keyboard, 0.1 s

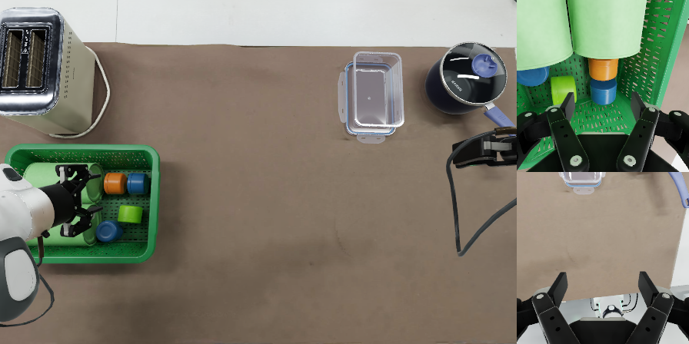R 347 463 91, 10 99 2, 99 -10 -5, 87. L -336 733 74, 19 94 29, 1 -30 95, 70. Camera 862, 2 99 16, 100 -2 0

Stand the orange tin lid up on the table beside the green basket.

L> f13 w4 x1
